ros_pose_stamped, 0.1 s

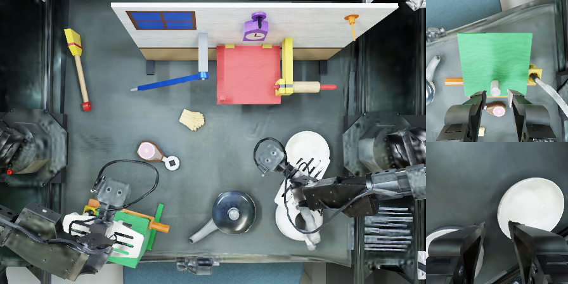R -63 -232 69, 12 -11 -99, 78 -60 16, 29. L -170 198 178, 1 1 -100, 27 96 1, 33. Camera 1 2 868, 2 -2 -100, 1 -100 2
right_pose: {position: {x: -0.0629, y: -0.2319, z: 0.0692}, orientation: {x: 0.894, y: 0.441, z: 0.032, w: 0.076}}
right_gripper: {position: 0.0290}
left_pose: {position: {x: -0.1703, y: 0.1977, z: 0.1777}, orientation: {x: 0.138, y: 0.990, z: 0.006, w: 0.004}}
left_gripper: {position: 0.0329}

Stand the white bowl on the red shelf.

right_pose: {position: {x: -0.0576, y: -0.2361, z: 0.0535}, orientation: {x: 0.895, y: 0.440, z: 0.031, w: 0.072}}
right_gripper: {position: 0.0278}
left_pose: {position: {x: -0.1732, y: 0.1958, z: 0.1957}, orientation: {x: 0.138, y: 0.990, z: -0.001, w: 0.000}}
left_gripper: {position: 0.0338}
